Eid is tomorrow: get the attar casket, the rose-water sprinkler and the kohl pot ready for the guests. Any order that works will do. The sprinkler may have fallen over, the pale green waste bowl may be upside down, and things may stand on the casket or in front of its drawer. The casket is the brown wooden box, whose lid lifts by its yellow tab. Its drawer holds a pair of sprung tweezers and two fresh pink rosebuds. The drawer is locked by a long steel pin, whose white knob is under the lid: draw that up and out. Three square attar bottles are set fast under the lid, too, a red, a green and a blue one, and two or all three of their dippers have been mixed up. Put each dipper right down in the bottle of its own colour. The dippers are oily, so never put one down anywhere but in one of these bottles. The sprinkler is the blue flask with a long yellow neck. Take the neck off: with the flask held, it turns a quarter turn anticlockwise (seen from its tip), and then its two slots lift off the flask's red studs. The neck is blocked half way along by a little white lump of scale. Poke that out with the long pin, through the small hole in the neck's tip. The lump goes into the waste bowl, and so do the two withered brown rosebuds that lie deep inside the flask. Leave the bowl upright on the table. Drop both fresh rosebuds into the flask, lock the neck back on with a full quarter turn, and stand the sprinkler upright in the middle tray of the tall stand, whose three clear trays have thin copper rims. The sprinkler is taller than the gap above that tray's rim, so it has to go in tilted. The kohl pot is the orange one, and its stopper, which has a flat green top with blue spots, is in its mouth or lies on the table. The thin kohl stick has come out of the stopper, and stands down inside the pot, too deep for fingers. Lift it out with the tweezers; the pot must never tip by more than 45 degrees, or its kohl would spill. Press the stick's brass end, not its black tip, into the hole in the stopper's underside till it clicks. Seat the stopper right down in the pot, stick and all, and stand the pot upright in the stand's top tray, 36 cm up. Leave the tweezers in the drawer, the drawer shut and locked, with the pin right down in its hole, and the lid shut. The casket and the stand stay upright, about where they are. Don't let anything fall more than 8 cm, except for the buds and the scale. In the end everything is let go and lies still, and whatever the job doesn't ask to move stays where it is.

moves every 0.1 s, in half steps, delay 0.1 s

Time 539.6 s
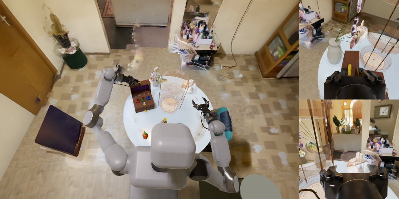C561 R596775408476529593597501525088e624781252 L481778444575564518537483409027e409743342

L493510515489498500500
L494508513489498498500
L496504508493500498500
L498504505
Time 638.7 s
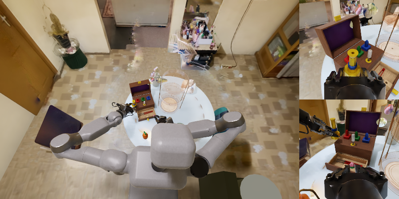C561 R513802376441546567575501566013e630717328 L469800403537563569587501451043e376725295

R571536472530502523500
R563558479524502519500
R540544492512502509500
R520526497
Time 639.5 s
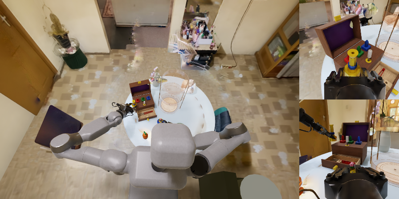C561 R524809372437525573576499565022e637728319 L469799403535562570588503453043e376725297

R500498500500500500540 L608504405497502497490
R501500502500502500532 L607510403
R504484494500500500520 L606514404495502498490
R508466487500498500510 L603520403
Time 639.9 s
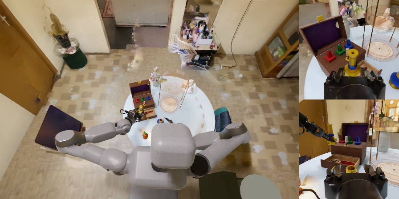C561 R524808372437525573576499565071e638725316 L489800386535562570589502454043e381731307

R515482488495482491500 L603528403496502499490e553582587
R518506491490464484500 L602534406496500499490e571602589
R531518508491460480500 L565522440
R530526512490458478500 L528510473
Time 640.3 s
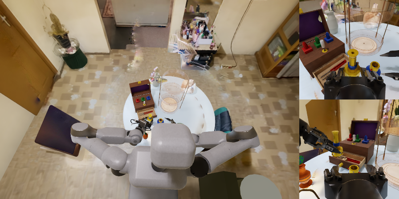C561 R526807368425536556559499581073e641716310 L507805370535563569589500454043e389742320

R528528513492458477500 L499504498
R528528513492460479500
R528530511490458478500
R528532513490458478500
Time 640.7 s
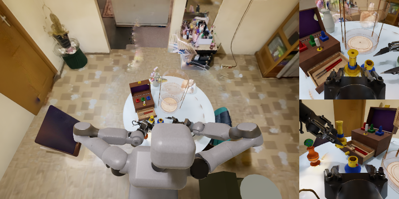C561 R531813368418551526530500596073e639707312 L506805370535563569589500455043e391744322

R521518516497478486500
R512506515501496496500
hold
hold
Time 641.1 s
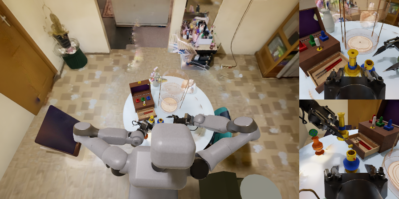C561 R533815370419555517520500598073e635704318 L506805370535563569589500455043e391745322

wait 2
R488510502
R476520504
R470522505
R472520506
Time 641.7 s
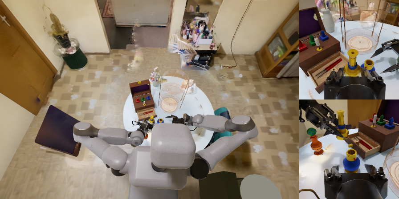C561 R529819371419556517520500598073e634705321 L506805370535563569589500455043e391745322

R482512504
R484510504
R482512504
R480510503
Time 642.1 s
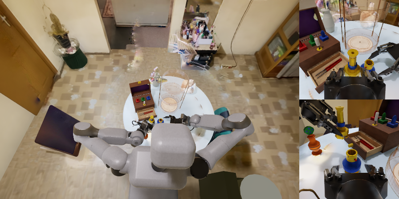C561 R526821371419556517520500598073e631707325 L506805370535563569589500455043e391745322

R488506502
R491504503
R489506504
R485506505
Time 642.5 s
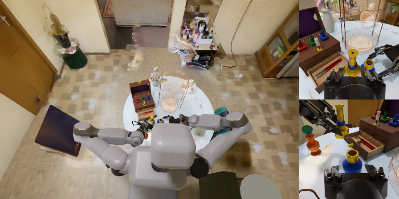C561 R524823372419556517520500598073e629709327 L506805370535563569589500455043e391745322

R487508505
R487508505
R492504503
R496500501
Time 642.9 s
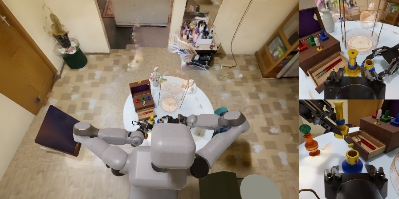C561 R522824372419556517520500598073e628710329 L506805370535563569589500455043e391745322

hold
hold
R498498501500500500460
R498498501500500500460
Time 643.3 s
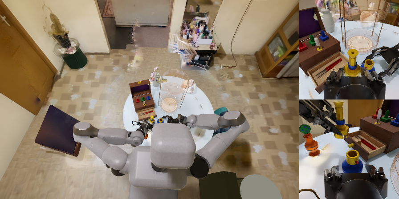C561 R522824372419556517520500598063e628710329 L506805370535563569589500455043e391745322

R498498501500500500460
R500500500500500500460
R500500500500500500460
R500500500500500500460
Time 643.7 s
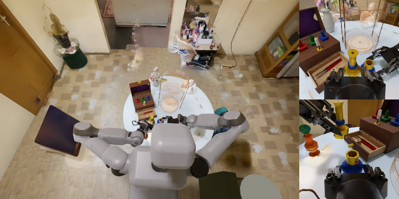C561 R522824372419556517520500598058e628710329 L506805370535563569589500455043e392745323

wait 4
L527500503
L552500509
L543498508
L535496509501502497490
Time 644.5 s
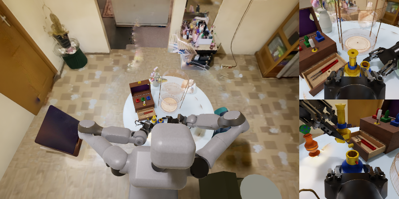C561 R522824372419556517520500598058e628710329 L513805371535563569589500454043e397748329

L535498509
L539498509
L526498508
L521500505
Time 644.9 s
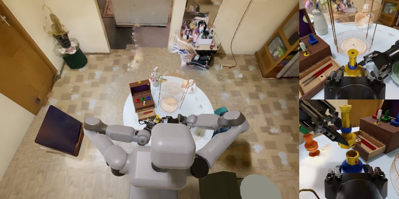C561 R522824372419556517520500598058e628710329 L519805372536563569589500453043e403751334

L519502506
L520502503e515516507
L515502505e512514504
L516502503
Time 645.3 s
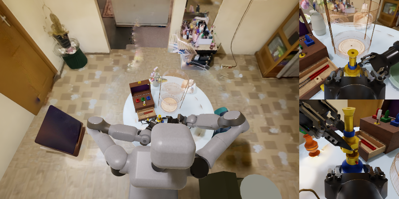C561 R522824372419556517520500598058e628710329 L523806373536563568589500454043e407754336

L515500505
L515500505500502500490
L510500505
L505498502
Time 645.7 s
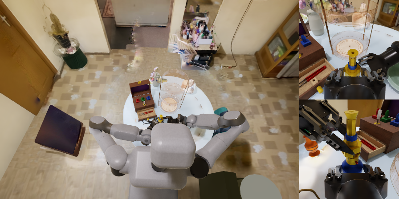C561 R522824372419556517520500598058e628710329 L525807373536563568588500453043e409755337

L503496501
L501496502
L501496502
L501496502
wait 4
L499506498
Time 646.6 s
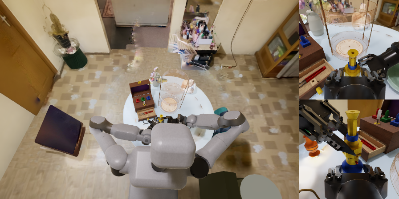C561 R522824372419556517520500598058e628710329 L526806374536563568588500453043e409755337

L499510496
L499516496
L499520496
L497520499
